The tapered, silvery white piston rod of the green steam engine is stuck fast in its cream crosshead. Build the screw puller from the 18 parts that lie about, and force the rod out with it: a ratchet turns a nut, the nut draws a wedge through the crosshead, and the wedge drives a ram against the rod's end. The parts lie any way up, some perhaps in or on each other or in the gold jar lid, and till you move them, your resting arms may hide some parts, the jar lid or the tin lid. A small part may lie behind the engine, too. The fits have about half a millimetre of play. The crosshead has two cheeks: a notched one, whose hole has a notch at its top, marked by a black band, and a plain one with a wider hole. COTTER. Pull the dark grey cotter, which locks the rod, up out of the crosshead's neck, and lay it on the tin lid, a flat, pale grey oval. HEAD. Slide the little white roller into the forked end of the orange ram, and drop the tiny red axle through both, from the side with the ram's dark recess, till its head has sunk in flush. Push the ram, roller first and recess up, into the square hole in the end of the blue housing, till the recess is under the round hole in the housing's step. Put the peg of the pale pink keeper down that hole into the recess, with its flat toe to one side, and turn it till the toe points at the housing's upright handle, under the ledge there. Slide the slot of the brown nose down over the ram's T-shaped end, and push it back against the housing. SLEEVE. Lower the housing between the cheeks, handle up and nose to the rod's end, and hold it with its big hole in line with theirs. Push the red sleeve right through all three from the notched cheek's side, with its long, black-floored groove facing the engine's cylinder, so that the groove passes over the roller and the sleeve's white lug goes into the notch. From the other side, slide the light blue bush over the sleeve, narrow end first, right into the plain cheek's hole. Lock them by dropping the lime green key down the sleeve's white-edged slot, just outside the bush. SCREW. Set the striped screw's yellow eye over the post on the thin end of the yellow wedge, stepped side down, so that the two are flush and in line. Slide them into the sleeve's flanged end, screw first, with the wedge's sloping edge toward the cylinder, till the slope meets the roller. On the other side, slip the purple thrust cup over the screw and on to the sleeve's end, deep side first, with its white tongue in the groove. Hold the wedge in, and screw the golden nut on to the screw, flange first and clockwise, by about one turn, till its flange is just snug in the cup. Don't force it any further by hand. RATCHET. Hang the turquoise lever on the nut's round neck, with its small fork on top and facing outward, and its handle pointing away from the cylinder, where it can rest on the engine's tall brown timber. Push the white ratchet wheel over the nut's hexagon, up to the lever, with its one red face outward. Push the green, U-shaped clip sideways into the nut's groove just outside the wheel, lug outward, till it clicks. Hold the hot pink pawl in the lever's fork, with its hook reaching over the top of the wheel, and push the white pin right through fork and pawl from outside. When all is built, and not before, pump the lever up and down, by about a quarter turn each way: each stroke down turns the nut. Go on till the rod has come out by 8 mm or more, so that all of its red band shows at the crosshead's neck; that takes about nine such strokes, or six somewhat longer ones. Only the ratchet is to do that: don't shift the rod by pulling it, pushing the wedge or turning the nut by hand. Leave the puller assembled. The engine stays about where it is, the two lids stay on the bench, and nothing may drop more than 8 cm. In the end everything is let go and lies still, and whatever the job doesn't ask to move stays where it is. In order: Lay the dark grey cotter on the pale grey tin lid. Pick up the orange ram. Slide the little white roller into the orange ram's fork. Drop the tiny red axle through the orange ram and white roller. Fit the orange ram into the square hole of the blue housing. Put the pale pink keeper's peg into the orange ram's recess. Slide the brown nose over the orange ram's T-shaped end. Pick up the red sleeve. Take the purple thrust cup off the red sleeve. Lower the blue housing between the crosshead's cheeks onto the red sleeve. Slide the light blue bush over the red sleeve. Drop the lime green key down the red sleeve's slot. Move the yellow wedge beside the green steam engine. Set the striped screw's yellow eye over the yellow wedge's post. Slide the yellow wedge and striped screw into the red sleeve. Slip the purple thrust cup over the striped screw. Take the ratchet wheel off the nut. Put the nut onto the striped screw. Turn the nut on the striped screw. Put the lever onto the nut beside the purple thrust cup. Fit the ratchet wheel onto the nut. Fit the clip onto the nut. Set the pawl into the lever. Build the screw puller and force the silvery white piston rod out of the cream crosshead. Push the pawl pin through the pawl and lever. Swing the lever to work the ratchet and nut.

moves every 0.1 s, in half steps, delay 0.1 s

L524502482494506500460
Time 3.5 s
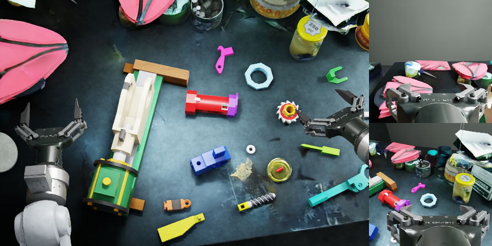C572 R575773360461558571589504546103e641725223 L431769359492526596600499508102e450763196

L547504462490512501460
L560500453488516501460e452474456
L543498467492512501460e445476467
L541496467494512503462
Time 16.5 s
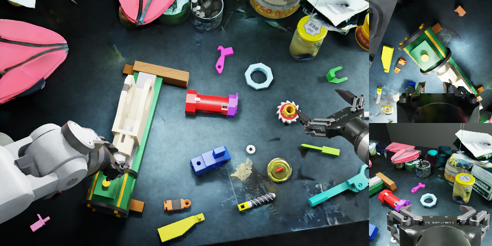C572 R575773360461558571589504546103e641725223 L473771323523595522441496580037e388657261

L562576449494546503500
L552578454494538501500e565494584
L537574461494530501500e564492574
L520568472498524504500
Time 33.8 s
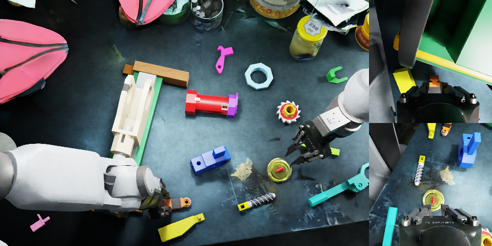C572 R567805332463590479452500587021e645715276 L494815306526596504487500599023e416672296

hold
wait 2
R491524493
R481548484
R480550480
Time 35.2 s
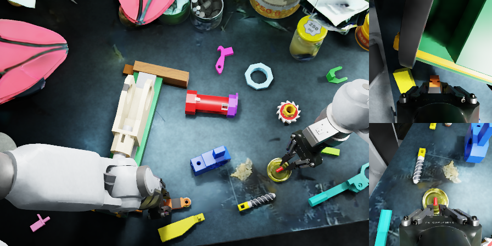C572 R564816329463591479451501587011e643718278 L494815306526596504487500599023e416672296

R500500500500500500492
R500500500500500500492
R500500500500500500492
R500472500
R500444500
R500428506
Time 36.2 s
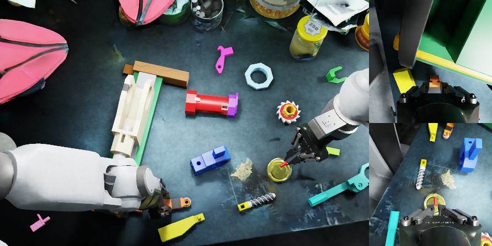C572 R564803329464591479451501587009e646712278 L494815306526596504487500599023e416672296

hold
hold
hold
R482502495518484500492
R467504491534468499492
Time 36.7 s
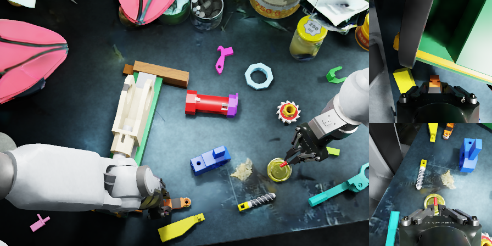C572 R563802330464591481450498586009e647711278 L494815306526596504487500599023e416672296

R452504472538458499492
R450504472538460497492
R447502467538460499492
R443502467536460499492
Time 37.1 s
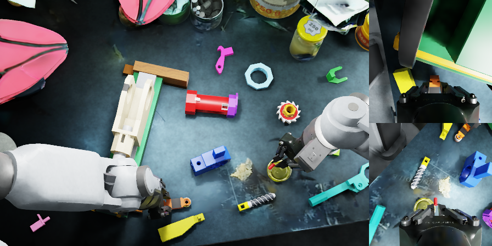C572 R555803328469595500429477566009e648709276 L494815306526596504487500599023e416672296

R445506465536458499492
R439506467538458499492
R439506463536460499492
R437504463536460501492
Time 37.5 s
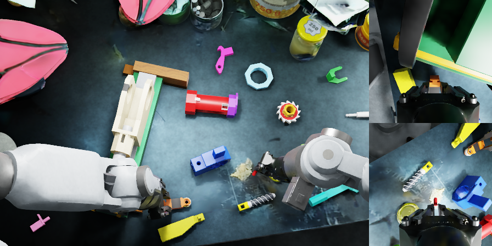C572 R543804324468592521412462529009e648712275 L494815306526596504487500599023e416672296

R439506465536460499492
R441508463534462499492
R439508463534462499492
R441510463536460499492
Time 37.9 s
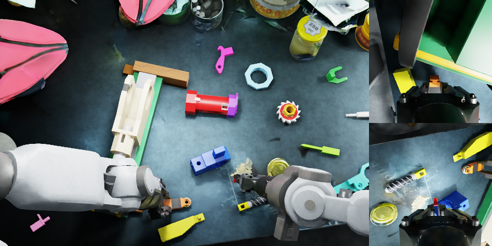C572 R533804321462585536408460497009e646716274 L494815306526596504487500599023e416672296

R441510463536460499492
R445514463534462497492
R447514467534462497492
R447514467536460497492
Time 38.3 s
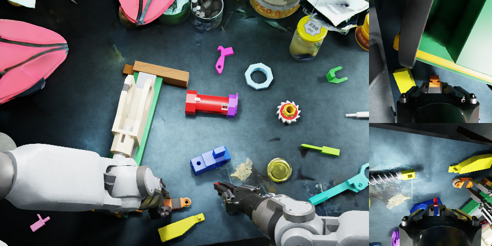C572 R520804317451573547414468461009e643722273 L494815306526596504487500599023e416672296

R452516470536462497492
R452516470536462497492
R458514474536464497492
R462514479534464497492
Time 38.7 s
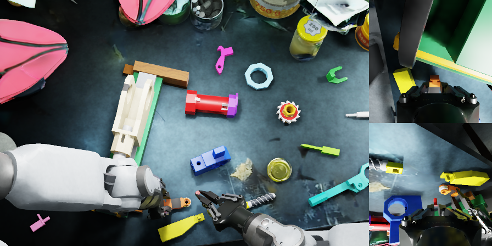C572 R508805311436558551431487428009e640727273 L494815306526596504487500599023e416672296

R469512485528470496492
R477510490524476498492
R488504495514488499492
R500506498
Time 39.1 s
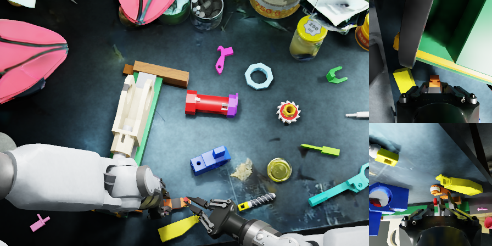C572 R504806309429551548444501417009e639728274 L494815306526596504487500599023e416672296

hold
hold
hold
R500504500
R500508500502498502492
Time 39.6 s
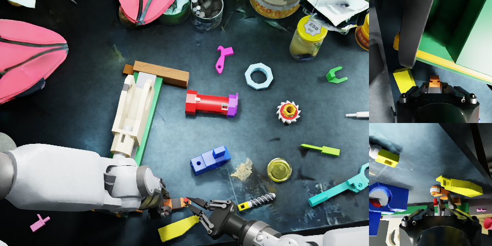C572 R504806309429550549444502417009e639729274 L494815306526596504487500599023e416672296

R502512500
R504518498502500502492
R500510498
R500508496
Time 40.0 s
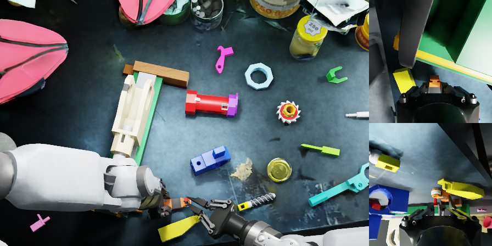C572 R504808309427548549445502417009e638729274 L494815306526596504487500599023e416672296

R502504500
R502504500
R502504498
R502502496e499496512
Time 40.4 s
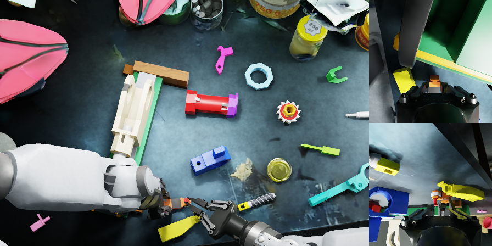C572 R504809309428548549445502417009e638729274 L494815306526596504487500599023e416672296

R500504496e497496512
hold
hold
R498502502
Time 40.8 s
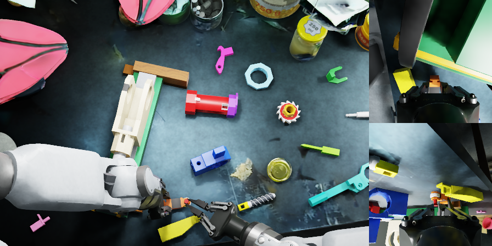C572 R504809308427548549445502417009e638729276 L494815306526596504487500599023e416672296

hold
R500502502
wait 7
R500504500
R500508500
R500506498500500500514
R500500498500500502507
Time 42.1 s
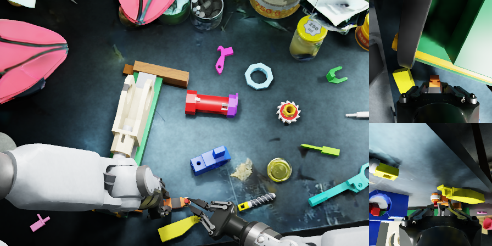C572 R504811309428548549445502417011e637730276 L494815306526596504487500599023e416672296

hold
hold
hold
hold
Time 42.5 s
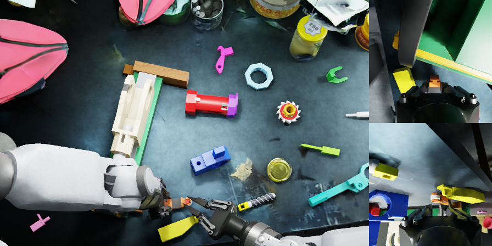C572 R504810309427548549445501417016e638729275 L495815306526596504487500599023e416672296

R515492489
R526484482
R521488484
R515488487
R517486487
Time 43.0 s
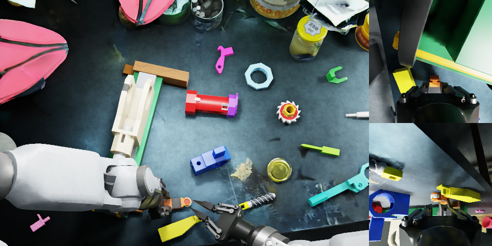C572 R508808306427548549445502417016e640726274 L495815306526596504487500599023e416672296

R517488487
R513490489
R511490491e505484508
R511492491e505484508
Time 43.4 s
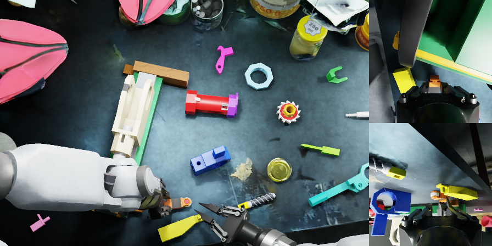C572 R511806304427548549445501417016e642723274 L495815306526596504487500599023e416672296

R511492493
R510490495
R506492497
R502496496
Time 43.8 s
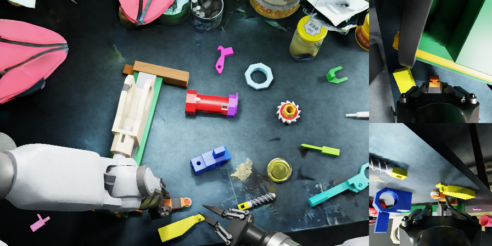C572 R513805303427548549445501417016e643721274 L494815306526596504487500599023e416672296

hold
hold
hold
hold
R505482508482512502512
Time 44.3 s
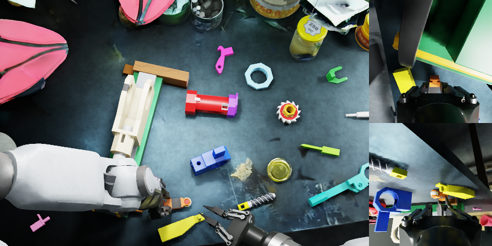C572 R513804302427548549445501417016e644720274 L494815306526596504487500599023e416672296

R510466519462526503512
R505450531457530506509
R501448532457530508500
R505456535457530506500
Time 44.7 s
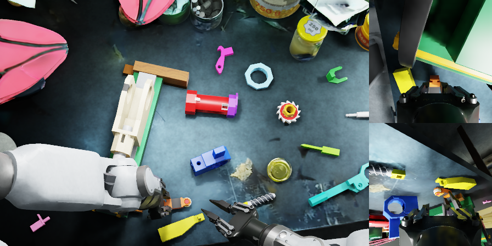C572 R516800306436562545429475434028e646715275 L494815306526596504487500599023e416672296

R505458537457530506500
R507462539459530507500
R508464543459532507500
R508468543459532507500
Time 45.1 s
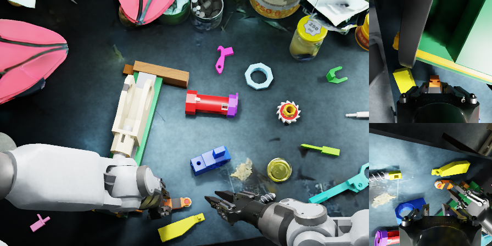C572 R518795310442573537419456460028e647711277 L494815306526596504487500599023e416672296

R508468545459530507500
R510472545459530505500
R514476549459532505500
R512478547459532505500
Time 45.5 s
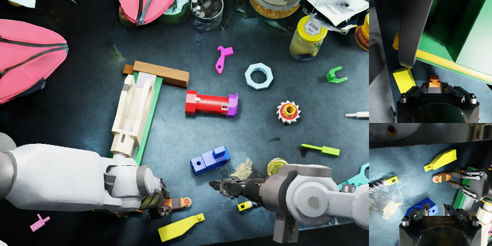C572 R521791316447581523416446497028e647709279 L494815306526596504487500599023e416672296

R512482549459532505500
R510484549459532507500
R514486549457532504500
R514490547457532504500
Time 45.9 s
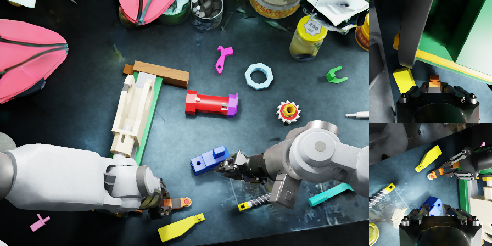C572 R524789321447585507421448534028e645709283 L494815306526596504487500599023e416672296

R512490549457532504500
R514496545455532504500
R514496547457534504500
R514502543457534504500
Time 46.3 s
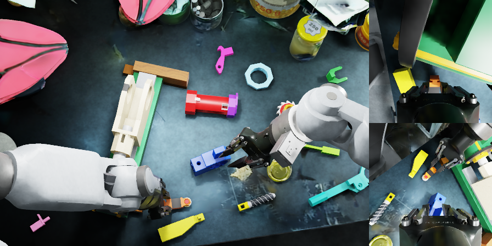C572 R526788328445583490434463565028e642711287 L494815306526596504487500599023e416672296

R513504541455532506500
R511510539457532504500
R511514539460532503500
R508514529466526503500
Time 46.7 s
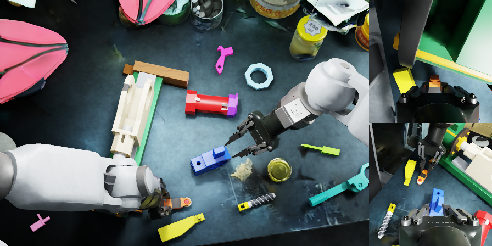C572 R529790334438575476454490588028e639715290 L494815306526596504487500599023e416672296

R508516525472522504500
R503510514486512503500
R501504508
R498496504
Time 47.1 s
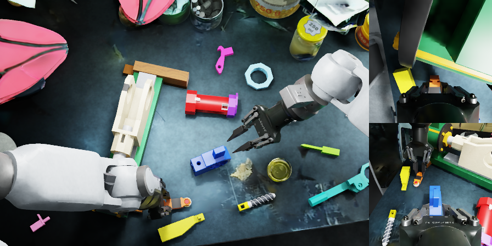C572 R530792336435571474463500593028e637718291 L494815306526596504487500599023e416672296

R498496504
R498496504
R498496504
R498498502
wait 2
R480518494
R463538487
R465542481
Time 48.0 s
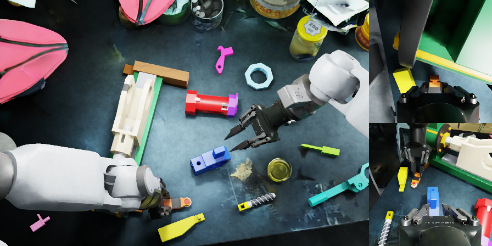C572 R527793337434570475463499593028e636719291 L494815306526596504487500599023e416672296

R475534484
R483526491
R485522489
R493514493
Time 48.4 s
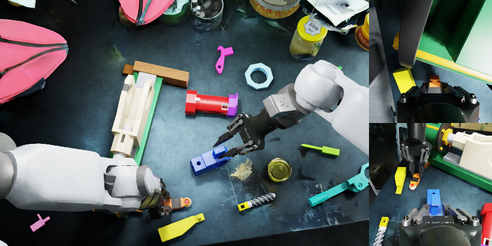C572 R522799334434570474463499593028e633723292 L494815306526596504487500599023e416672296

R498508496
R502504498498500498473
R502504498498500498473
R502504498500500500483
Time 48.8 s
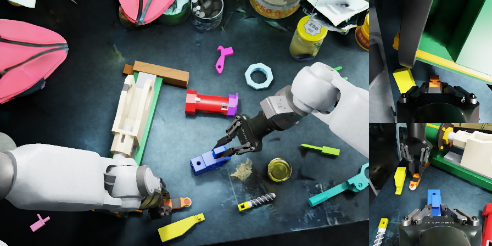C572 R521800334434570474463500593014e632724292 L494815306526596504487500599023e416672296

R502502500500500500487
R502502498500500498487
R502502498500500498487
R502476498
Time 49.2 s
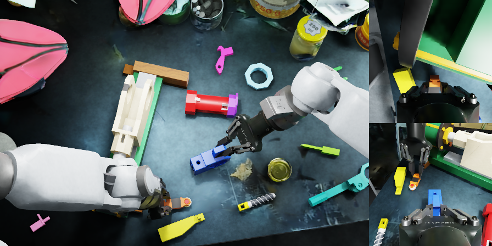C572 R521800334434570474463500593014e633723292 L494815306526596504487500599023e416672296

R502448500
R498424504
R495420508
R496450506
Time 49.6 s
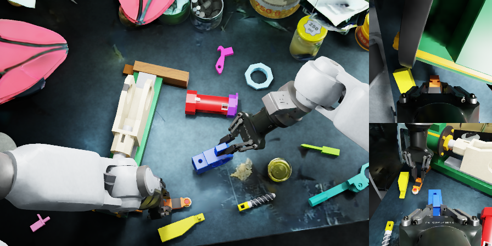C572 R522789333435571473463501593014e634721292 L494815306526596504487500599023e416672296

R496478504
R498492502
R498494502
R498494502
R498494502
R498494502
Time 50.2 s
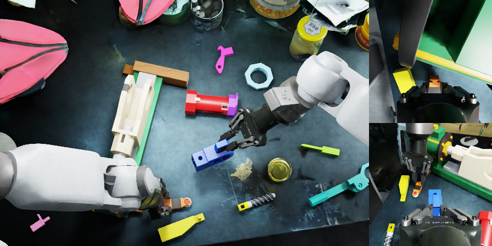C572 R522787333435571474463500593014e635719292 L494815306526596504487500599023e416672296

hold
hold
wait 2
R518508524500520502490
R536516547498540502490
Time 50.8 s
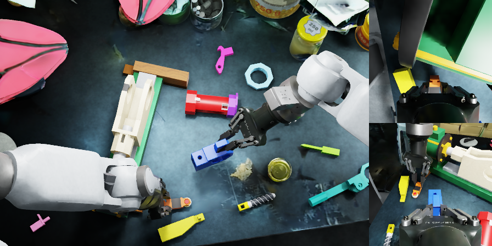C572 R522786335433570476466500594014e636719291 L494815306526596504487500599023e416672296

R555528557496548498490
R555526557498548500490
R552524552500546500490
R548524544498544498490
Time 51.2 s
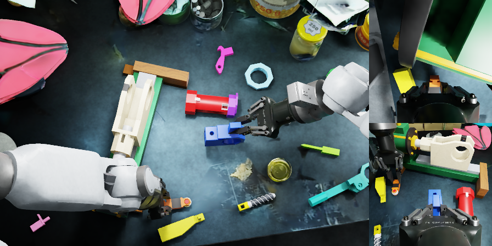C572 R531790347428570499499500600014e642716283 L494815306526596504487500599023e416672296

R524514520498524500490
R508506501
hold
hold
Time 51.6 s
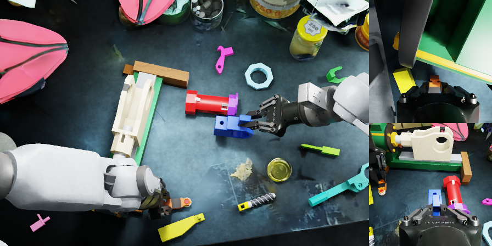C572 R536793351429570509514501599014e645714279 L494815306526596504487500599023e416672296

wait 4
R500512500
R500522500
R502526500
R502524498
R502516498
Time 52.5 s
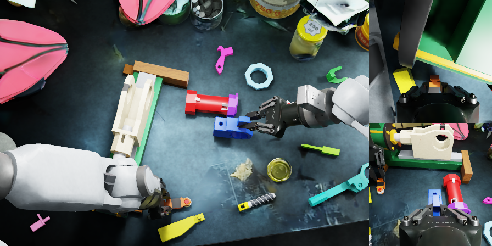C572 R536795352429570509514501599014e644715279 L494815306526596504487500599023e416672296

R500516496
R500516498
R500516498
R502516498
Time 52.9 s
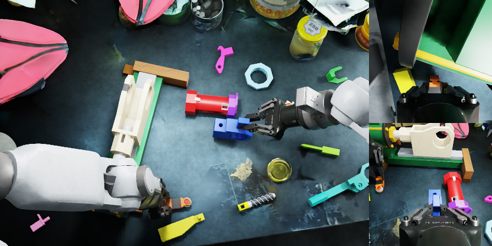C572 R536798352429570509514501599014e644716279 L494815306526596504487500599023e416672296

R502516498
R502512496
R500506498
R500504498
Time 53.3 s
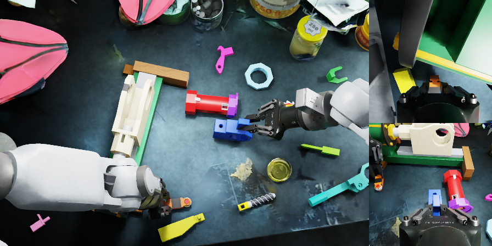C572 R536799351429570509514501599014e643717279 L494815306526596504487500599023e416672296

R500504498
R500504498
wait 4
L544482506502480496490
L589462511505462492490
L593432522507458487490
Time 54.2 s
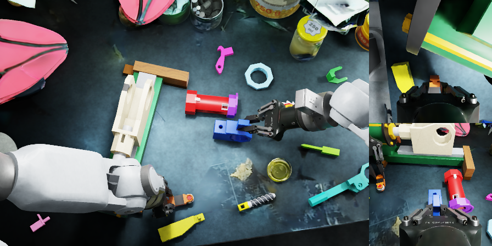C572 R536800351429570509514501599014e643717279 L499813308526596508476498597023e415673296

L565418538507458487490
L523414566507472491490e489456489
L499416580504490494490e495426488
L473438606504514502490
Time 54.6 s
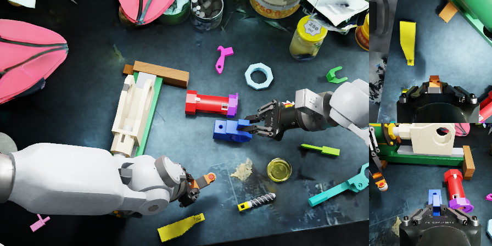C572 R536800351429570509514501599014e643717279 L509797317530594518454498589023e414672295

L464464613501534506490
L464500615499542508490
L475526610497546508490e571486538
L484546595497540510490e576516547
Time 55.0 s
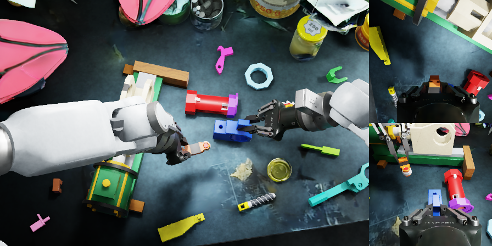C572 R536800351429570509514501599014e643717279 L505794337532595505485499599023e422663297

L491554586499534508490
L501554560500526506490
L502548552500518504490
L506544543500516502490e527560516
